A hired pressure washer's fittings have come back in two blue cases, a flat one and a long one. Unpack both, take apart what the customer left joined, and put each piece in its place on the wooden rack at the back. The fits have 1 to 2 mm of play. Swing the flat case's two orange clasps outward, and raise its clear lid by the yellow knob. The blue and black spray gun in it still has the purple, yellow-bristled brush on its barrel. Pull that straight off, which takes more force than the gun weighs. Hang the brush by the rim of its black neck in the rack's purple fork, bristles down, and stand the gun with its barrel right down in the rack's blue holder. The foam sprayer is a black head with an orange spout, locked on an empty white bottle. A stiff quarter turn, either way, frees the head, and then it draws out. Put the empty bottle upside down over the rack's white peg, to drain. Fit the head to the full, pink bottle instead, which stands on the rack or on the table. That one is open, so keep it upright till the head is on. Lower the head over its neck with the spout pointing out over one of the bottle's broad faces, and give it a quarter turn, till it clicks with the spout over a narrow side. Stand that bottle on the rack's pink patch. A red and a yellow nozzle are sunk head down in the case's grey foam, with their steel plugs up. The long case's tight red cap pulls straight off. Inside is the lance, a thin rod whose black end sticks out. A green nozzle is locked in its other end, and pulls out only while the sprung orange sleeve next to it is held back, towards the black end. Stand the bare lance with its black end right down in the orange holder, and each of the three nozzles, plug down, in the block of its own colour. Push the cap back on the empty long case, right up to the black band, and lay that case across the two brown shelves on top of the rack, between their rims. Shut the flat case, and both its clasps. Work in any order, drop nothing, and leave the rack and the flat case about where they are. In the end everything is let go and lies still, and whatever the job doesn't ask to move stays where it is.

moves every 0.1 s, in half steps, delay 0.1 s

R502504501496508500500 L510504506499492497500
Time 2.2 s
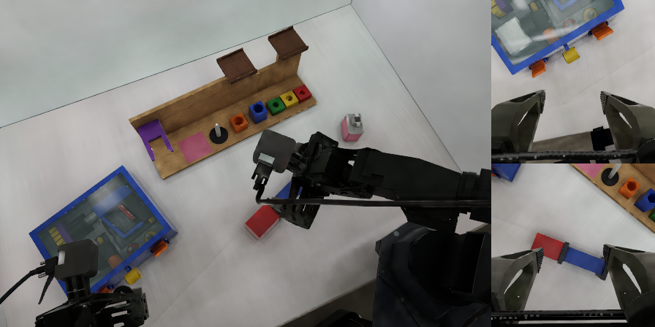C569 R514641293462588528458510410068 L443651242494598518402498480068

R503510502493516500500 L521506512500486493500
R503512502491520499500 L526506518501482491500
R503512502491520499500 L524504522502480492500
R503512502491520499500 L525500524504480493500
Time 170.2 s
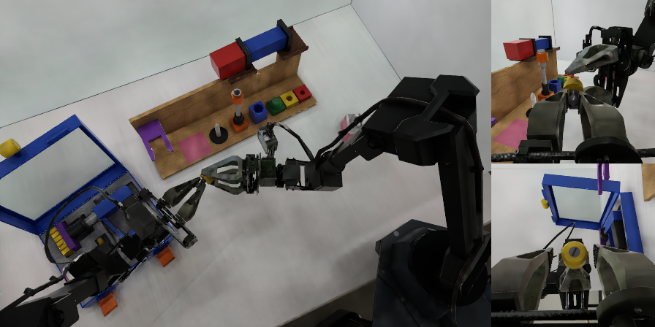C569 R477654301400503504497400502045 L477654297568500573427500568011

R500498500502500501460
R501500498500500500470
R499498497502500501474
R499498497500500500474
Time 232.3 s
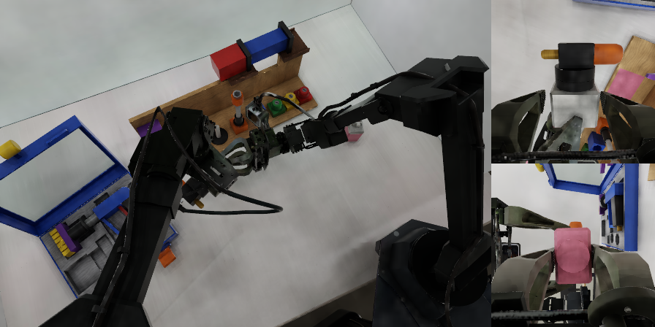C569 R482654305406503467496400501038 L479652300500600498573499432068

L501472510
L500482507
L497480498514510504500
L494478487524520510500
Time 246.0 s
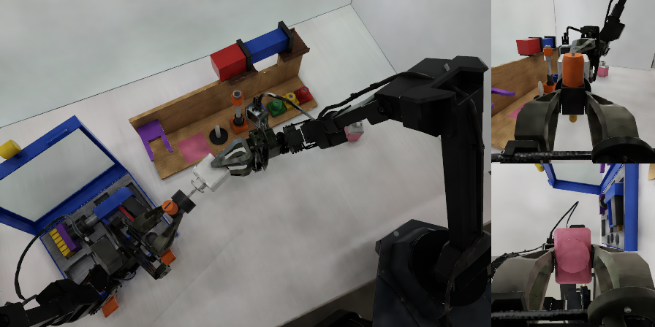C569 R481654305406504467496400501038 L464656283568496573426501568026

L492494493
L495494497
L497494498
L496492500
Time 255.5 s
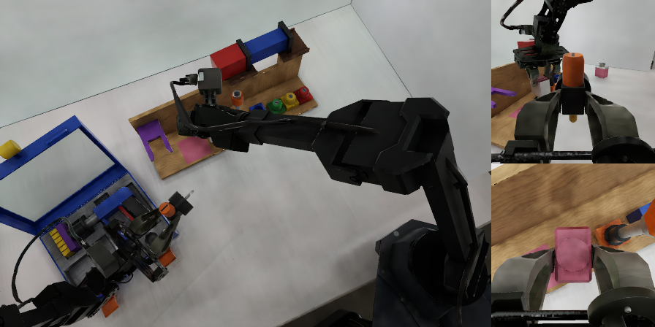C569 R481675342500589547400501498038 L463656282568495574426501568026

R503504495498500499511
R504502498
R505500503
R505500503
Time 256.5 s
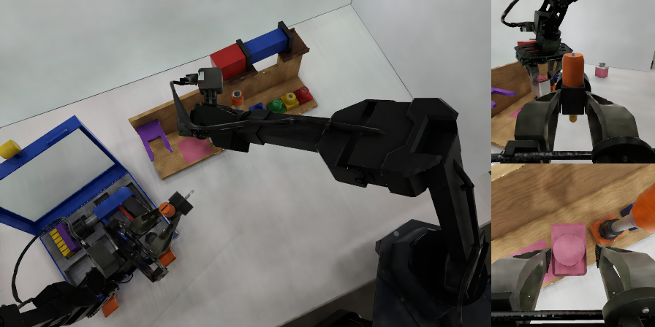C569 R482672340502589545400503499050 L463656282568495574426501568026

R491464495
R507472497499492518500
R519464500497484533500
R543456507499484544518
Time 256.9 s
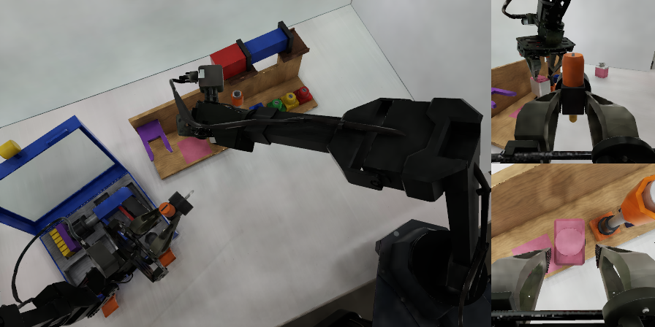C569 R482668338496590543400498494050 L463656282568495574426501568026

R566460514502488548518
R575466510507496544510
R578474507510500538500
R571478503511500532500
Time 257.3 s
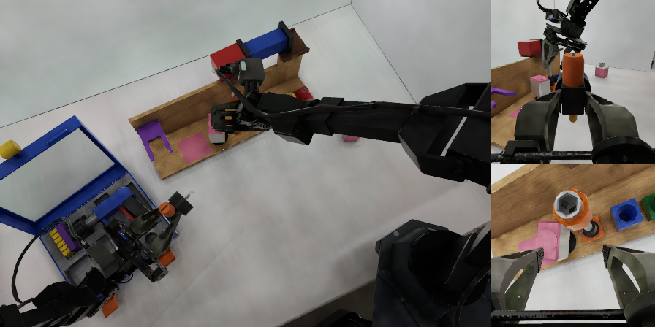C569 R494664339471586543404474487068 L463656282568495574426501568026

R572480504514504527500
R578484507515510525500
R578486507516512524500
R582490507519514518500
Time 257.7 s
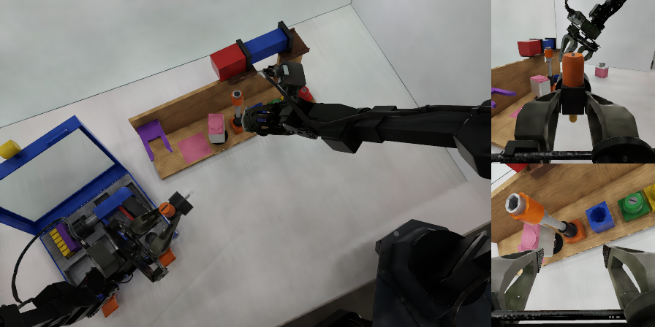C569 R509662338458576550410459486068 L463656282568495574426501568026

R584492508521516515500
R582492507520518514500
R585496506522518511500
R587498506522518506500
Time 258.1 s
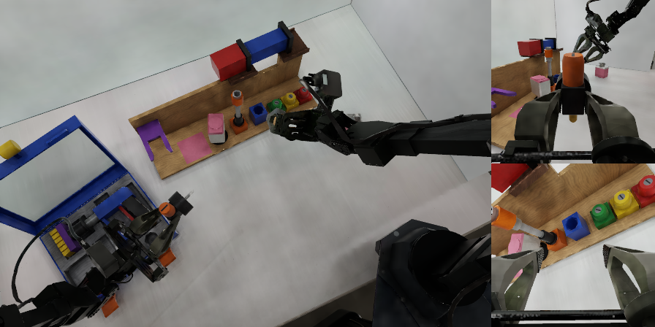C569 R523661339457566562412454488068 L463656282568495574426501568026

R585500506523518504500
R587502506523520500500
R589504507525520497500
R587510503523520493500
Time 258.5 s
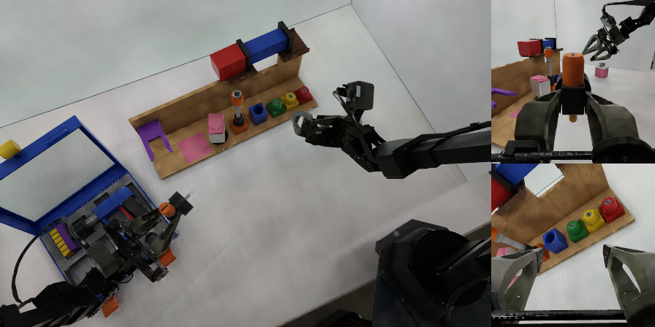C569 R535660340462556574412454490068 L463656282568495574426501568026

R590514502522522487500
R591518501522522483500
R575516498518518485500
R569516497518516481500
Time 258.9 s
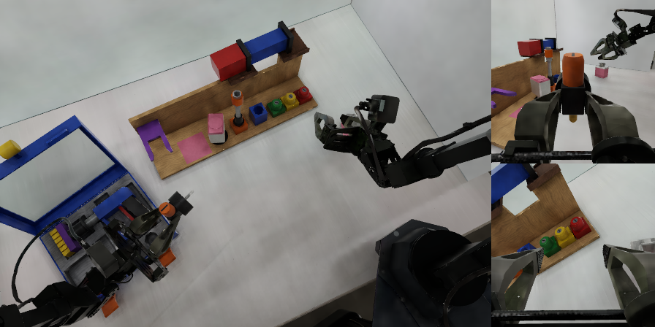C569 R551662341476545586408462494068 L463656282568495574426501568026

R565518497519514476500
R559518498516512477500
R553518497513512478500
R547516495511510478500
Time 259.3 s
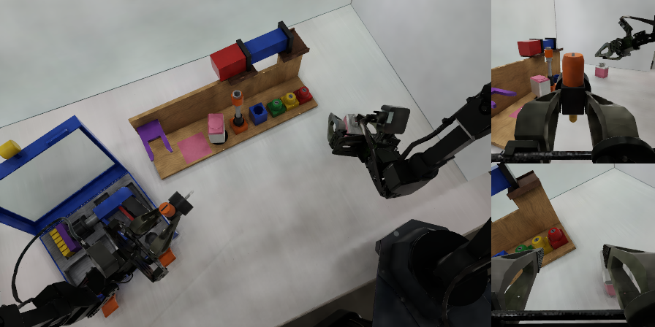C569 R558663341485538591404473496068 L463656282568495574426501568026

R539516493511508478500
R535514493509506482500
R526512492504506489500
R523512493505504487500
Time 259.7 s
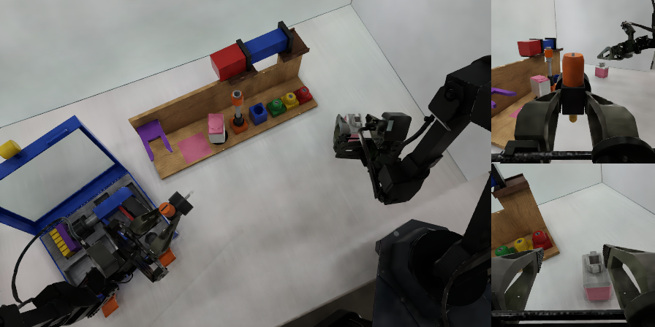C569 R563664342492532594401483498068 L463656282568495574426501568026

R523512493506504482500
R525512494508504479500
R525514494511504478500
R516510496508502484500
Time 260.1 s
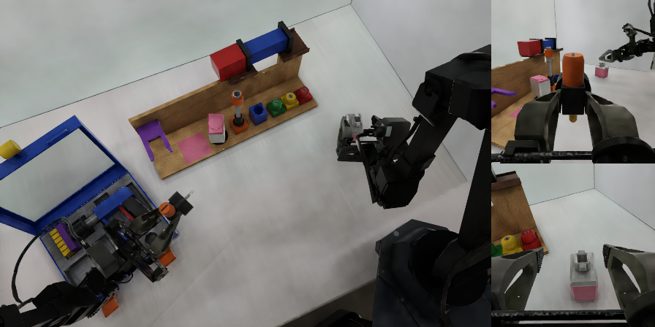C569 R566666341497529596400493499068 L463656282568495574426501568026

R508506498504500493500
R503504499
R504504498
R505504499
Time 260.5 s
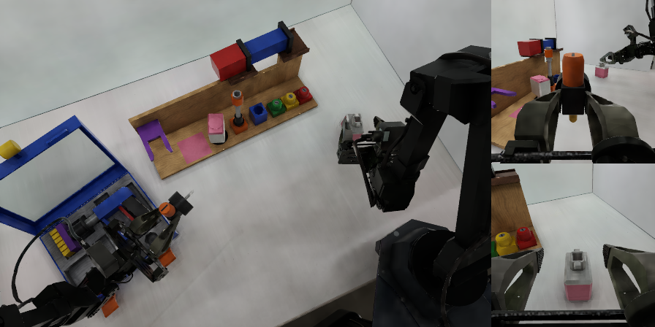C569 R567667341498526597400497499068 L463656282568495574426501568026

R505504499
R505504499
R503502499
hold
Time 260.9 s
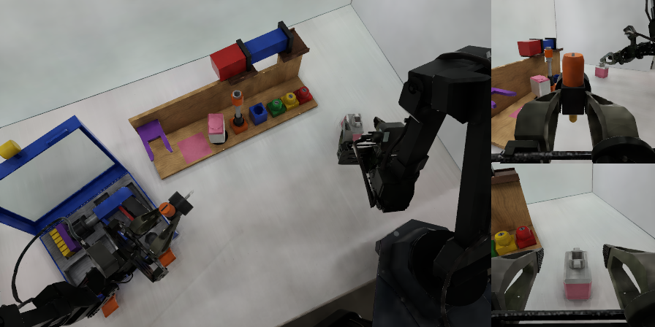C569 R567667340498526596400497499068 L463656282568495574426501568026

hold
hold
R502516501
R501532503
R501538503
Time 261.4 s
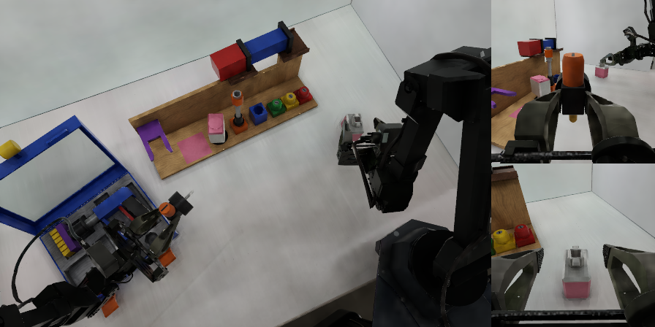C569 R568669341498526596400498499068 L463656282568495574426501568026

R501538503
R499536502
R501534503
R501532503
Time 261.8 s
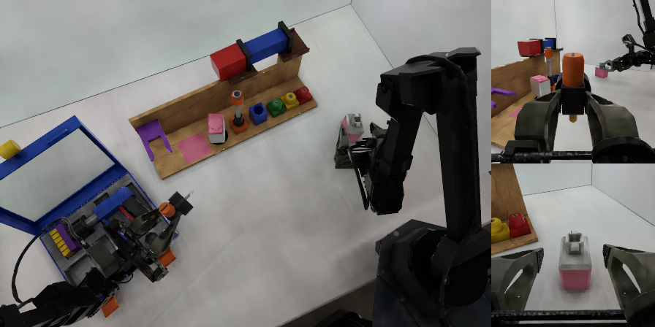C569 R568676341499526596400498499068 L463656282568495574426501568026

R499528502
R499524502
R498514499
R500512500
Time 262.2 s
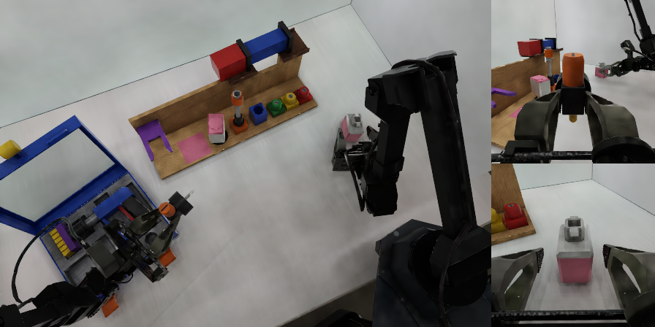C569 R568681341498526596400498499068 L463656282568495574426501568026

R499512502
R500514500
R500516500
R499512502
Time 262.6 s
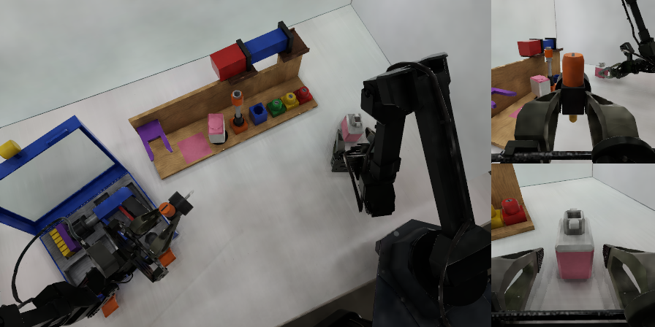C569 R568683342498526597400498499068 L463656282568495574426501568026

R500506500
hold
hold
hold
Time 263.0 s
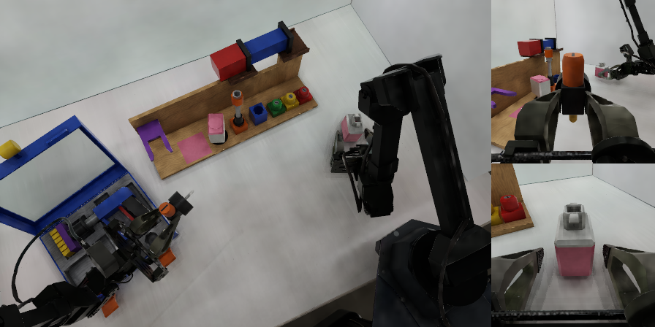C569 R568684342498526597400498499068 L463656282568495574426501568026

hold
R501500503500502500500
R501502505
R500502504500502500460
R498500503500502500460
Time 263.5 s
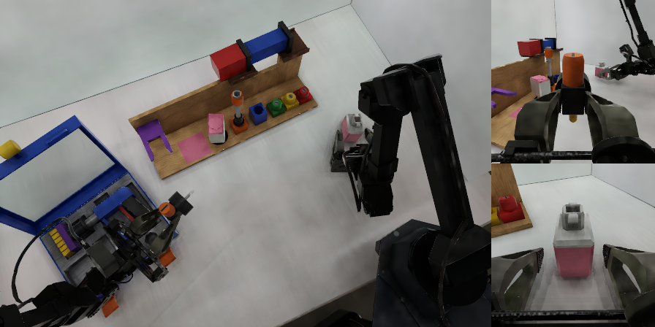C569 R568685342499526597400498500061 L463656282568495574426501568026

R499500502500502500460
R497500501500500500463
R497500501500500500463
R497500501500500500463
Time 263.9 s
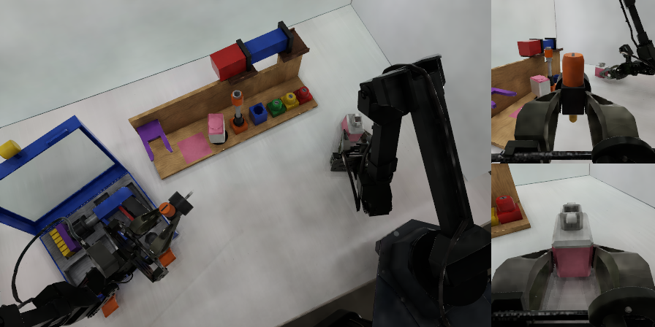C569 R568685342500526597400498501038 L463656282568495574426501568026

R497488501
R496476502
R496476502
R490472501500496500490
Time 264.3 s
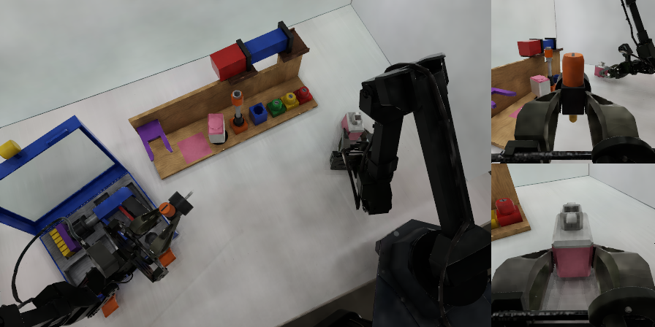C569 R568683343501526596400497502038 L463656282568495574426501568026

R487468499501494498490
R488470497
R480480495500492500490
R472488493500488500490
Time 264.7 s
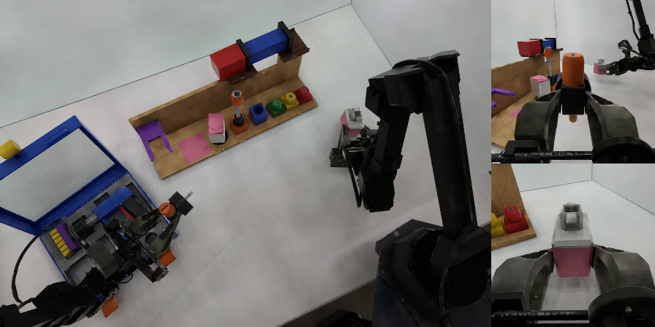C569 R566680344499526597400497500038 L463656282568495574426501568026

R466490491501488498490
R470490491501490498490
R470490491501488498490
R472490493501488498490
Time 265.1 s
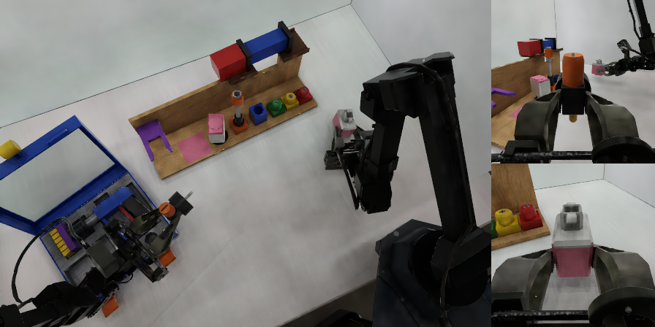C569 R561680342493527596400497494038 L463656282568495574426501568026

R467490492501488498490
R463490492503486499490
R463490492503486499490
R465490493503488499490
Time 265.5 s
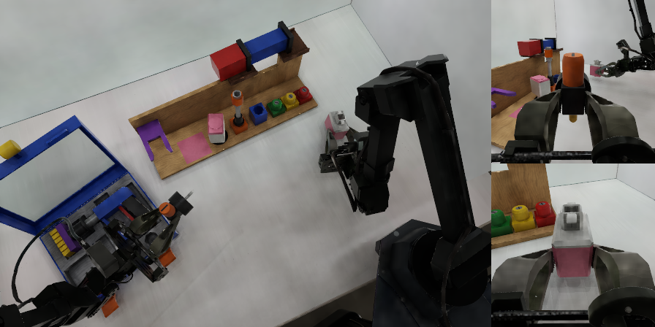C569 R556680341487527595401497487038 L463656282568495574426501568026

R465490493503488499490
R462490494503486499490
R462490494503486499490
R461488495503486502490
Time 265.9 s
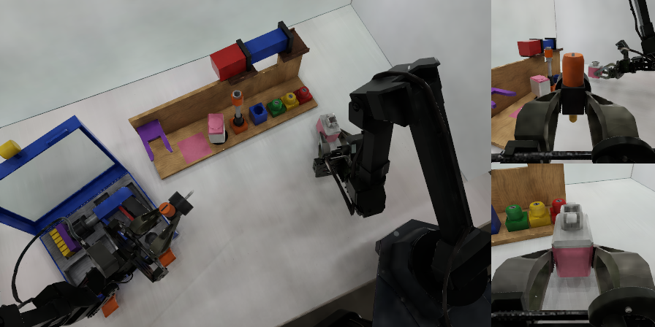C569 R551680339480528594402498480038 L463656282568495574426501568026

R460488497503486502490
R460488497504488500490
R460488497504488500490
R459488494504486500490
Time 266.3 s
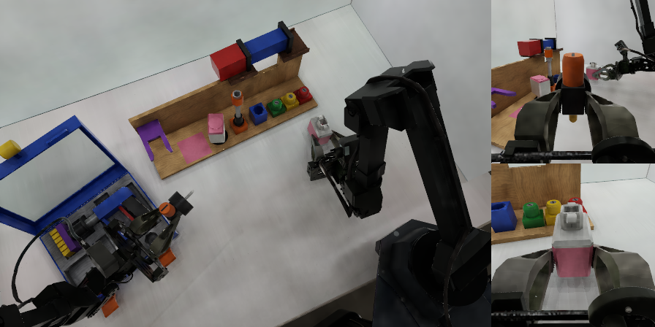C569 R545680338474528592404498473038 L463656282568495574426501568026

R459488494503486502490
R459488494503486502490
R458488496503486502490
R467488497504488500490
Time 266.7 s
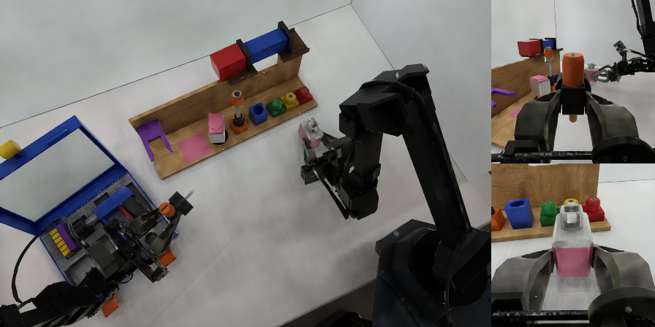C569 R539680336467528590406498467038 L463656282568495574426501568026

R467488497504490500490
R464488495503488502490
R458488492503486502490
R457486493505486503490
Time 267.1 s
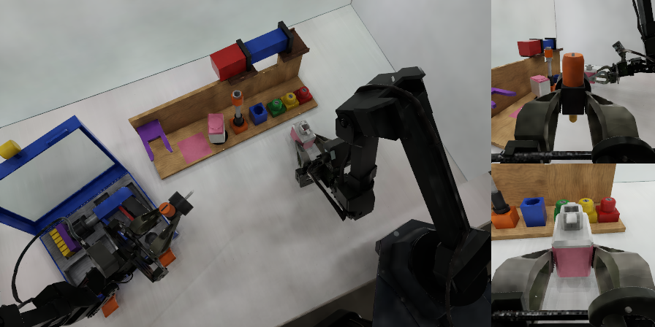C569 R535681335462528588408498461038 L463656282568495574426501568026

R457486493503486502490
R457488493503486502490
R465486496503490502490
R466488494504490500490 L500500500499498506490
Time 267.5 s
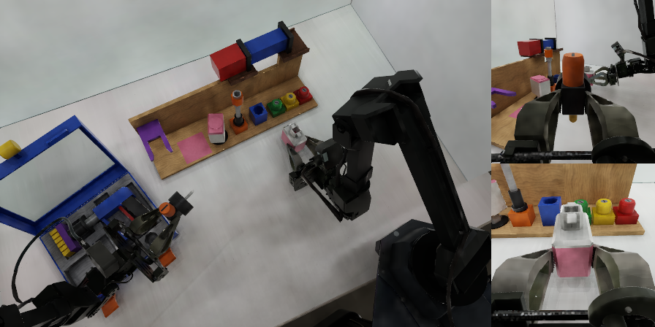C569 R528681333455529585411497454038 L463656282568495574426501568026

R463486492506488501490 L502500501495496509490
R460488490505486503490 L501500503496496511490
R458486489503486502490 L502498504496494511490
R458488489503486502490 L503500502495494513490
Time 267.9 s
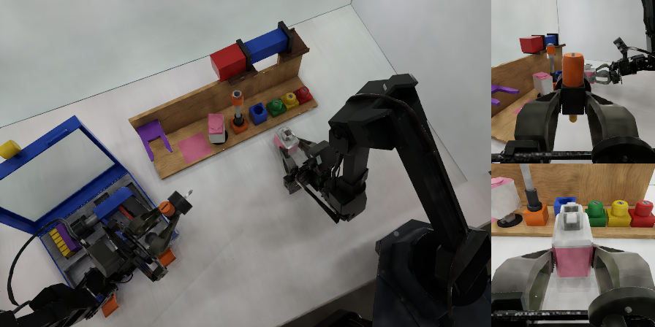C569 R524681331451528582414498449038 L463656282566500575425499566026

R457486490503486502490 L506500501495496513490
R465486493505488503490 L506500501496498511490
R466486491505490503490 L506500501496496511490
R464486490505488503490 L508500502496496511490
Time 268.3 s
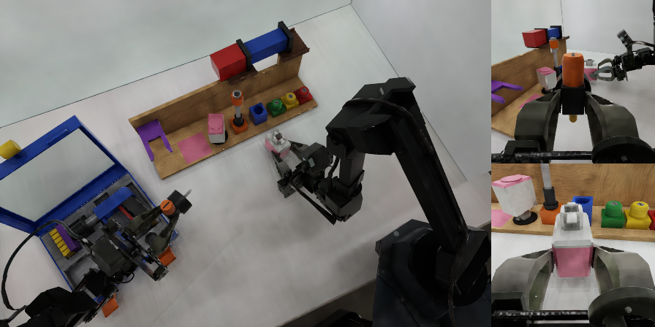C569 R519681329446529579417498444038 L463656283563507577423496563026

R459488487503486502490 L508500502496496511490
R459488487503486502490 L506502501496496514490
R456484488505486503490 L505500503496496514490
R459484487505486503490 L505500503496496514490
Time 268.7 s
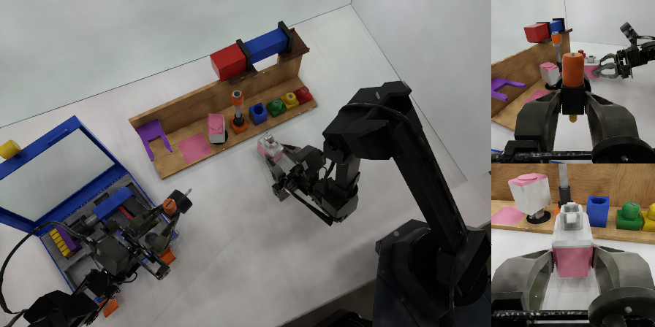C569 R514681326441529575421498439038 L463656283559514579421493561026

R466484491505490503490 L506500501497498510490
R464484490505490503490 L506500501497498510490
R462486489502488504490 L505502503496496511490
R460484485502486504490 L505502503495496513490
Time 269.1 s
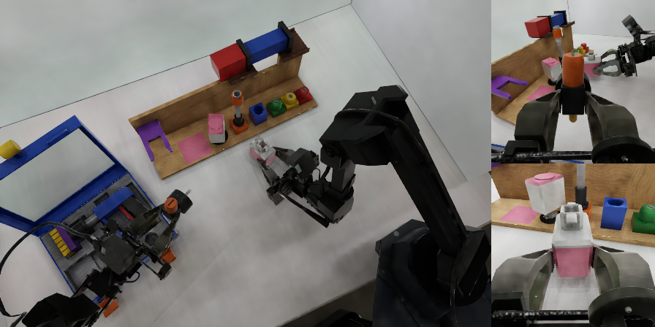C569 R509681324437529572425498434038 L463656283556520580420489559026

R458484484505486503490 L507500504496496514490
R458482484505486503490 L505500503496496514490
R456484483504486505490 L505500503495496513490
R466484491504490505490 L505502503496498511490
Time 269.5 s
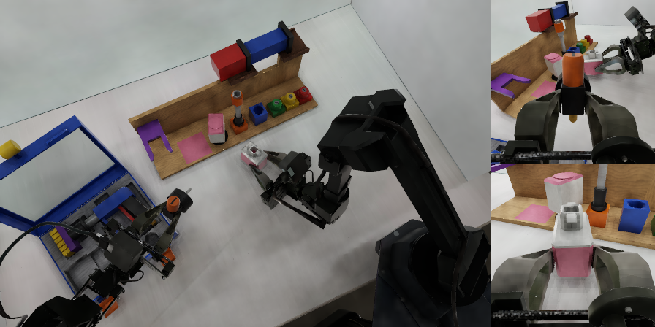C569 R504681321432529567429498429038 L463656283552527581419485557026

R467482489504490505490 L507502504496498511490
R464484486505488503490 L505502503496498511490
R459484483505486503490 L505502503495496513490
R457482482504486505490 L507502504495496513490
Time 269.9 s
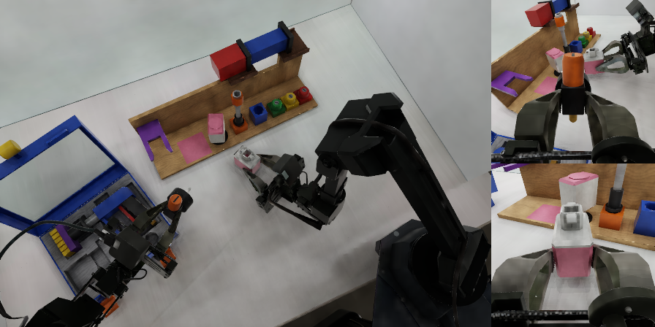C569 R500682319428529563433498425038 L463656284548533581419481555026

R459482483504488505490 L507500504495496513490
R459482483504488505490 L506502506495496513490
R463480487504490505490 L505500503497498510490
R466482487505488503490 L504500505497498510490
